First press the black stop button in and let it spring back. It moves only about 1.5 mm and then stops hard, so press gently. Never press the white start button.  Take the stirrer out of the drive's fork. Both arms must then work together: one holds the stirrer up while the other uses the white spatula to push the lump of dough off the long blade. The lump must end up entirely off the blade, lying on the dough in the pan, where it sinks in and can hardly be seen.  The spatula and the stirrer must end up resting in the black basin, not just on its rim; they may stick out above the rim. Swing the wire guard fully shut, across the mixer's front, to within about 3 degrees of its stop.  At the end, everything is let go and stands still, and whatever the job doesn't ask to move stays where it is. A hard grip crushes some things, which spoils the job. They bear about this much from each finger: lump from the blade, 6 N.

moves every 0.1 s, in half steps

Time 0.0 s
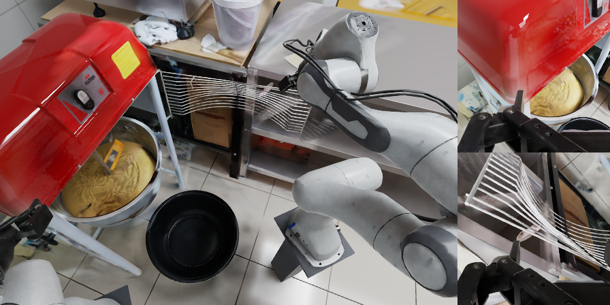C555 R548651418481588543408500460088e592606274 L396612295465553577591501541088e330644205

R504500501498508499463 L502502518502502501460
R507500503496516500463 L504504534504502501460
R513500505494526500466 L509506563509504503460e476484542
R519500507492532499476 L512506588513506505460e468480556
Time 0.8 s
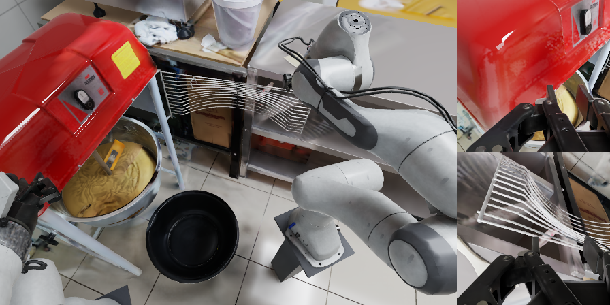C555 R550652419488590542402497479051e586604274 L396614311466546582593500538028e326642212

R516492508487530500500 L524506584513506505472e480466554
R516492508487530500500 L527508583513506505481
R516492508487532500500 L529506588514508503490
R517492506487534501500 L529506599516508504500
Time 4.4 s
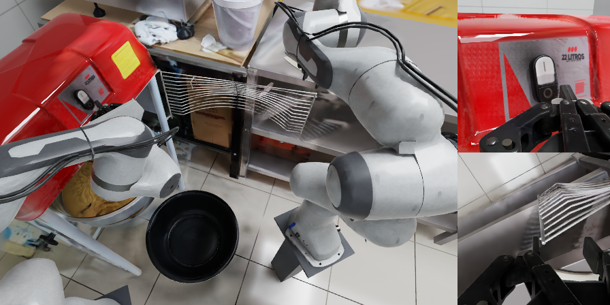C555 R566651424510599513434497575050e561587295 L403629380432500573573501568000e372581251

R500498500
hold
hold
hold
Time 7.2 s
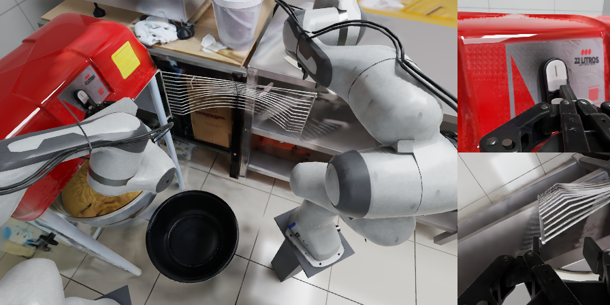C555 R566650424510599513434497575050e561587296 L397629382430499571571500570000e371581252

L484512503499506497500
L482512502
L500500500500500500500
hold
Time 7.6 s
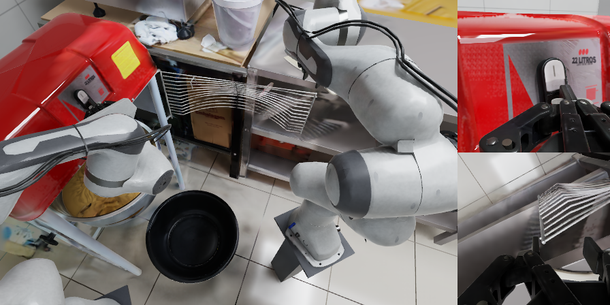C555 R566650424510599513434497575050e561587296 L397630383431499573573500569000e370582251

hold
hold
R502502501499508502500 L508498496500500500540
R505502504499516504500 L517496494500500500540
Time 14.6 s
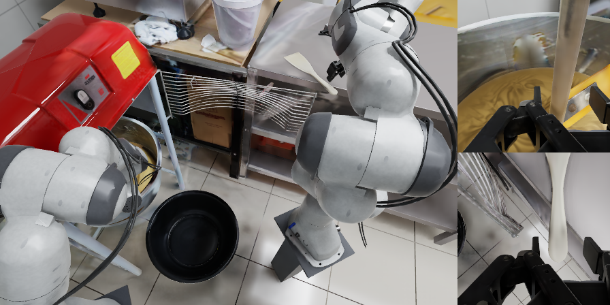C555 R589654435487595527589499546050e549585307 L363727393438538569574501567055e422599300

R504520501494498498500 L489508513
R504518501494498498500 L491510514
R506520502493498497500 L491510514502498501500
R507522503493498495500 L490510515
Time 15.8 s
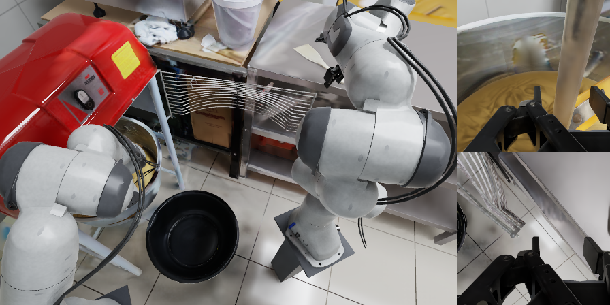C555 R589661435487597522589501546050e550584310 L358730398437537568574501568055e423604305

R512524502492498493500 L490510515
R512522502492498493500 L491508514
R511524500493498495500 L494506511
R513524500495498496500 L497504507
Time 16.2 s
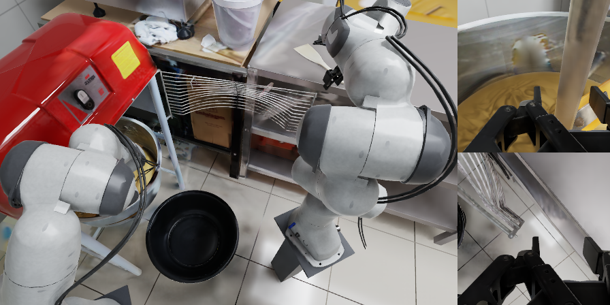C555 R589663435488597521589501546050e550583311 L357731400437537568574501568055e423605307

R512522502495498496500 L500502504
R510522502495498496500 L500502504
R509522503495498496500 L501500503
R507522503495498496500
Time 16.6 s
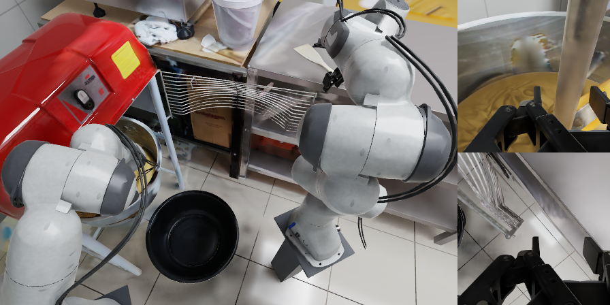C555 R589666434489597520589501546050e550583311 L357731400437537568574501567055e423606307

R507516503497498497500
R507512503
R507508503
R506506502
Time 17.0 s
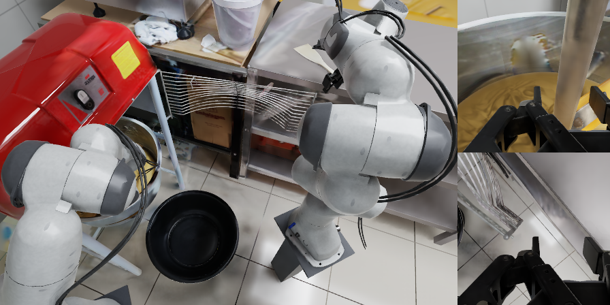C555 R590667434489597520589501546050e551583312 L357731400437537568574501567055e423606307

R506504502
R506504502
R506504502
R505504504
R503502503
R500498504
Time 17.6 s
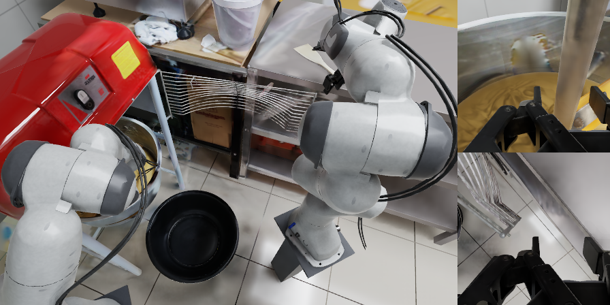C555 R591668434490598519589500546050e551583312 L357731400437537568574501567055e423606307

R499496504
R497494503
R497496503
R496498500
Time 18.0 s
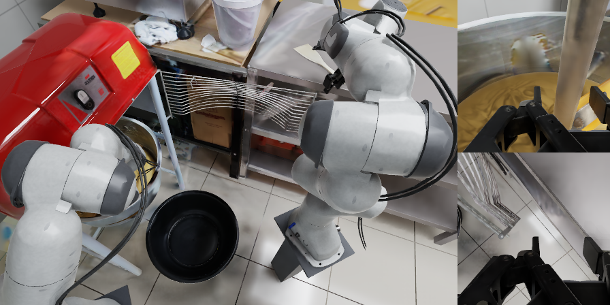C555 R591667435490598519588500547050e551583313 L357731400437537568574501567055e423606307

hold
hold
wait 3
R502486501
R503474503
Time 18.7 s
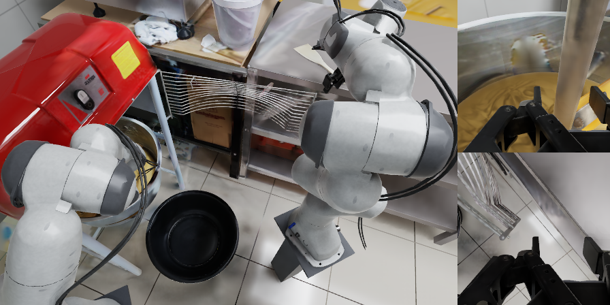C555 R590667435490598519588500547050e551583313 L357731400437537568574501567055e423606307

R514460514
R521450523
R537458539497500501500
R545470547
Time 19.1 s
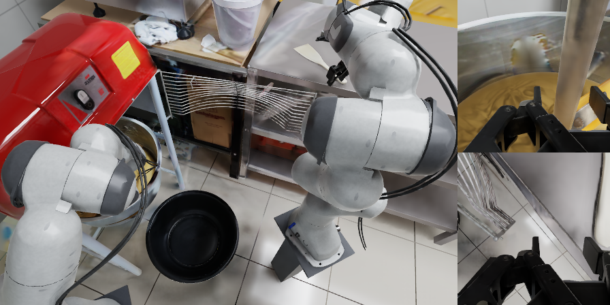C555 R593660439491597521588498547050e553582315 L357731400437537568574501567055e423606307

R540486541
R537500537493500502500
R535506532493500502500
R532506529
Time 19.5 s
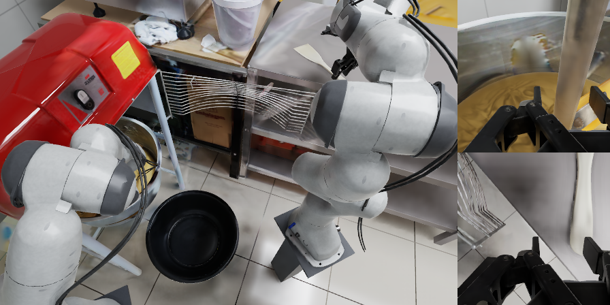C555 R598660445491598519588499547050e558580322 L357731400437537568574501567055e423606307

R529504526
R524502522
R522500517
R520500516
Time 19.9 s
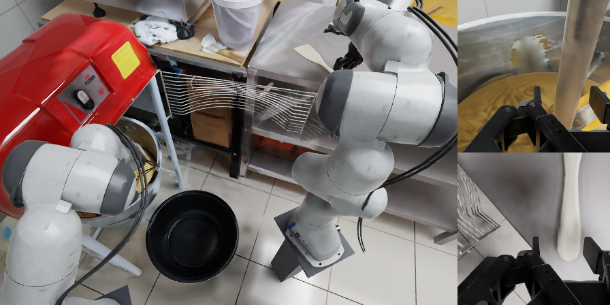C555 R601661448490598518588500547050e560579326 L357731400437537568574501567055e423606307

R520500514
R520502514
R519502511
R516500508
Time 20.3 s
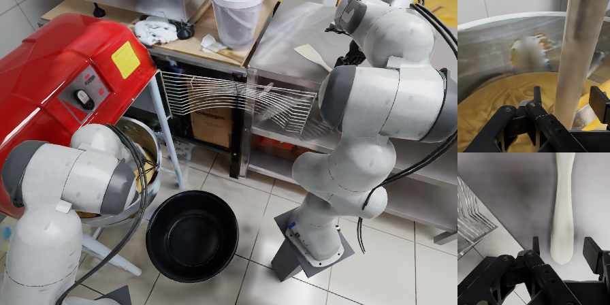C555 R602662449490598517588501547050e562579328 L357731400437537568574501567055e423606307

R512498507
R509496503
R508496501
R508498501
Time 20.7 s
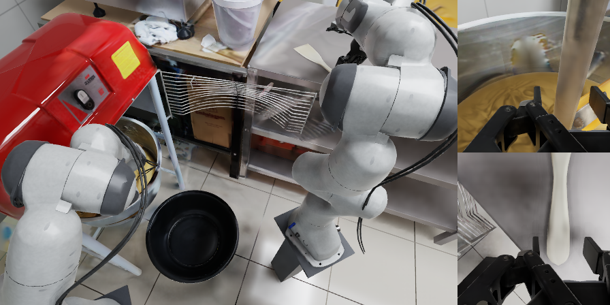C555 R603662450490598517588501547050e562579329 L357731400437537568574501567055e423606307

R504498500
hold
hold
hold
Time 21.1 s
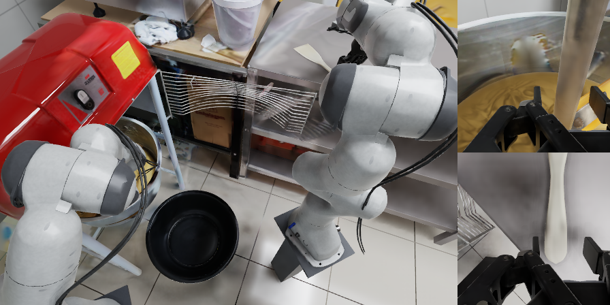C555 R604662450490598517589501546050e562579329 L357731400437537568574501567055e423606307

hold
hold
hold
hold
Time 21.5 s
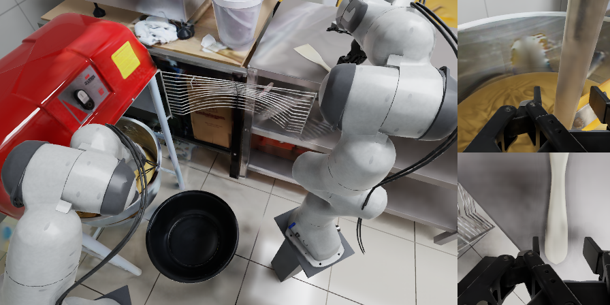C555 R604662450490598517588500547050e562579329 L357731400437537568574501567055e423606307

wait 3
R496506500502498501500
R494510500
R494512500
R492518499502498501500
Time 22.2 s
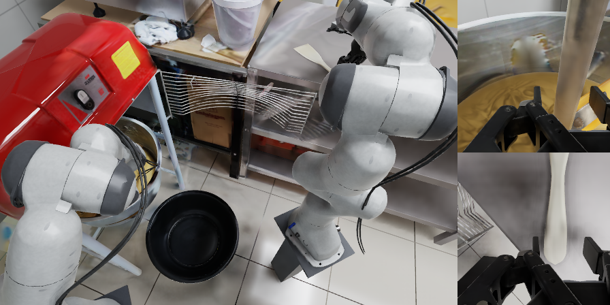C555 R604662450491598518588500548050e562579329 L357731400437537568574501567055e423606307

R492524499
R492522499
R492524499
R492524499
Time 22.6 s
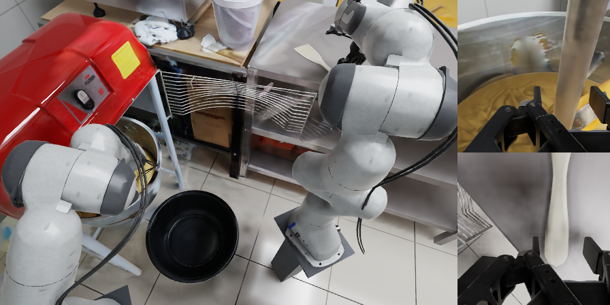C555 R604664450491598518587499549050e562579330 L357731400437537568574501567055e423606307

R491522501
R491522501
R491522501
R493522502
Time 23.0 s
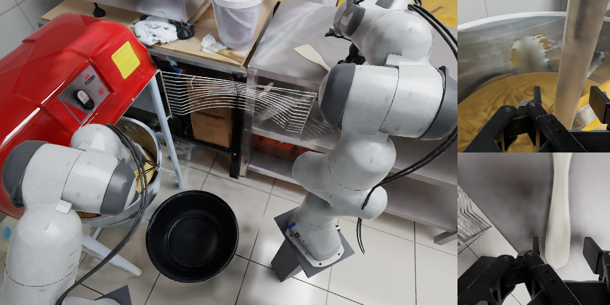C555 R604665450491598518587499549050e562579330 L357731400437537568574501567055e423606307

R491522501
R491522501
R490522503
R490522503
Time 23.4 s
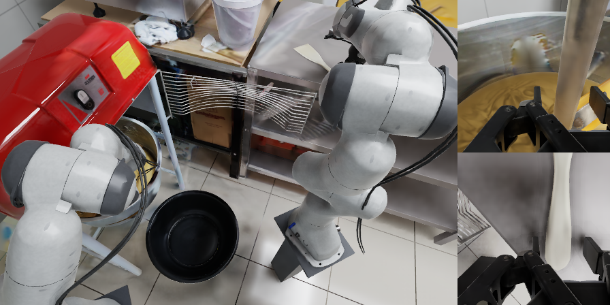C555 R604667450492598518587499549050e562579330 L357731400437537568574501567055e423606307

R490522503
R490520503
R490520503
R489516502
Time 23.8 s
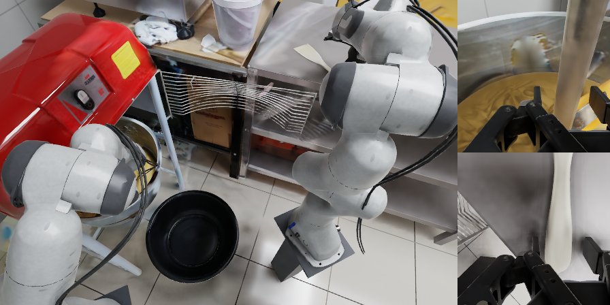C555 R604669450492598518587499549050e562579331 L357731400437537568574500567055e423606307

R489514502
R500500500500500500500
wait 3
R500498500501502503460 L500502500498500499460
R500496500500504504460 L500502500498500499460
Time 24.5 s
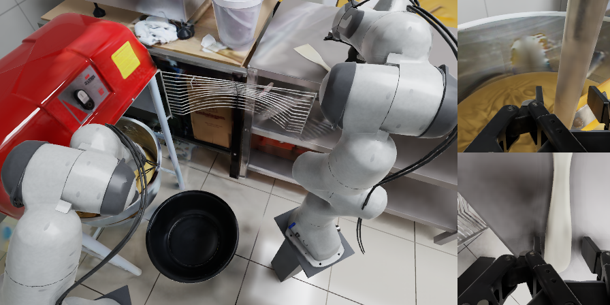C555 R604668450492598518587499548043e563579331 L357731400437537568574500567047e423606307

R500496500500502504460 L500502500498500499460
R498498499500502504462 L497500501500500500460
R496500499500502504471 L497500501500500500468
R494502498500502504472 L499500502500502500476
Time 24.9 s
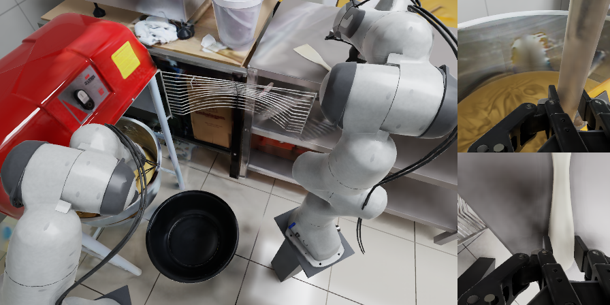C555 R605668450492598518588498548028e563579330 L357732400437538568574500568024e423606307

R494502498500502504472 L499500502500502500476
R494502498500502504472 L499500502500502500476
R494502498
R492502499
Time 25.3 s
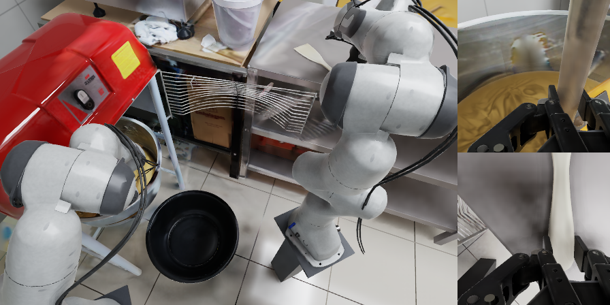C555 R605668450491598519588499547028e563579330 L357732400438538568574500567024e423606307

R492502499
R492502499
R494500498
R496500499
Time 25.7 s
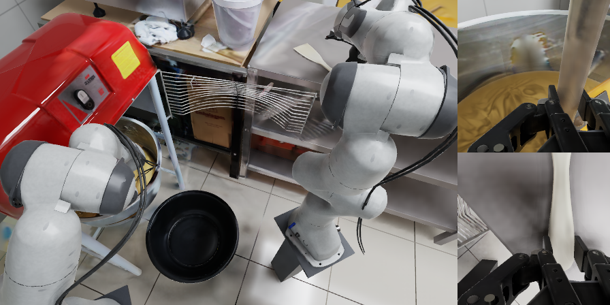C555 R604668450490598519588500547028e563579330 L357732400438538569574500567024e422606307

hold
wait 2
R495490496
R491480495 L499498502
R479456492 L502496501
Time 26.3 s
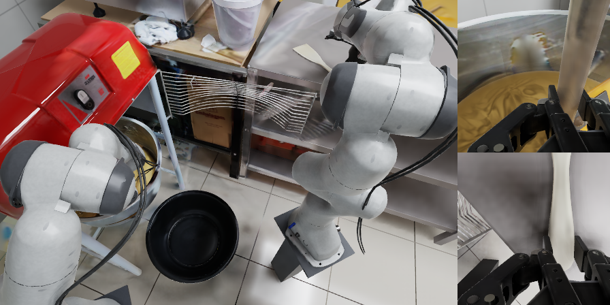C555 R603668450490598518588501548028e562579330 L357732400438538569574500567024e422606307

R471430491 L504494500
R457412488501496498490 L510494497500504500490
R446406484501492498490 L516492497
R446418484501492498490 L518492496500506500490
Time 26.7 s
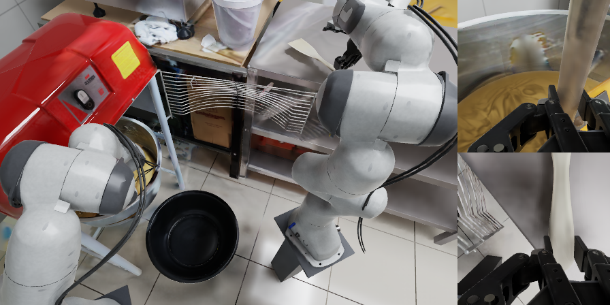C555 R597658448488598517585501552028e560579326 L357732400438538569575501566024e422605307

R437432481503490499490 L524492494500506500490
R431444479503488499490 L529492492502508501490
R424452476503484499490 L533492491502510501490
R416462473501482498490 L538492491502510501490
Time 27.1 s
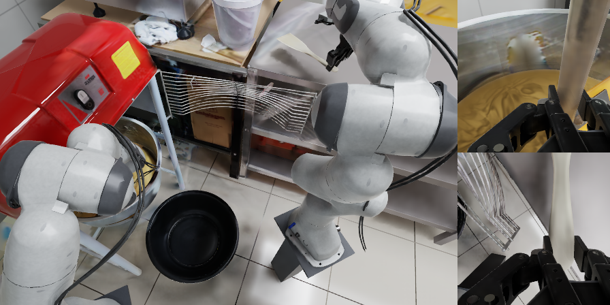C555 R586650445486598517581502558028e557580319 L358732400440539570577502564024e422605306

R412470472501480498490 L540492489502510501490
R411480471503480499490 L543492488504510500490
R436488476503484497490 L540492489504508500490
R437494474503484497490 L541490492506508500490
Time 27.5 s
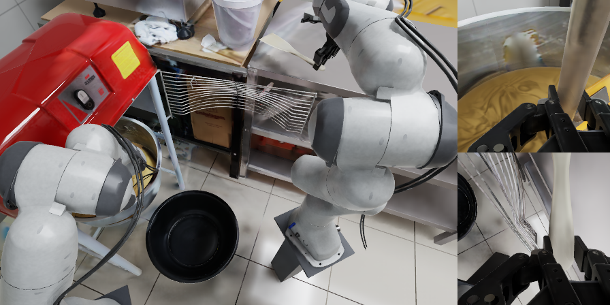C555 R573647441484597515575502566028e555581314 L360732399443539572579502562024e422604305

R434496471503484497490 L543488493506508500490
R422496469503482499490 L545484493506510502490
R439496475501486496490 L542484496506508502490
R438496472501484496490 L544478497507508503490
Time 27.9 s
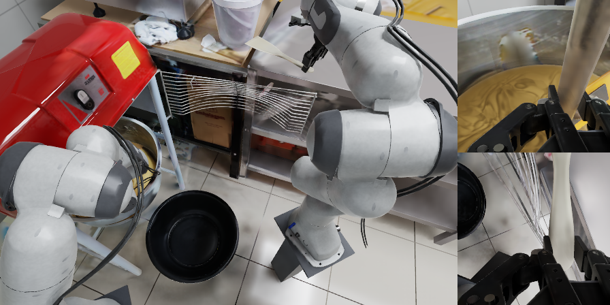C555 R562646438482597514569503572028e554583310 L363732398444539573580503560024e423603304

R435496469503484497490 L545472500509508505490
R423496465503482497490 L547468500510508508490
R442498472503486497490 L539466499510508508490
R442500466503486497490 L534458500510506512490
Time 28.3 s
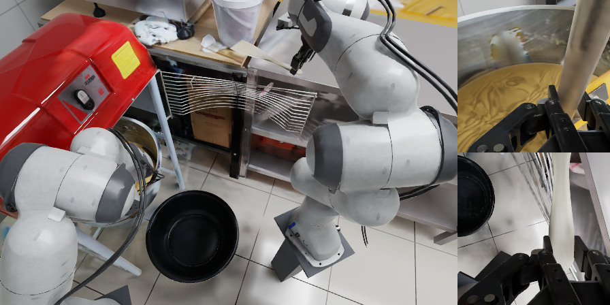C555 R551646434480597512562503578028e554584305 L369732397447538576583504556024e425603303

R440502461503484497490 L530450500511504515490
R432504453503482497490 L529440502513504518490
R450504462503486497490 L520442503513502518490e496474471
R447506459503486497490 L521440501513500518490
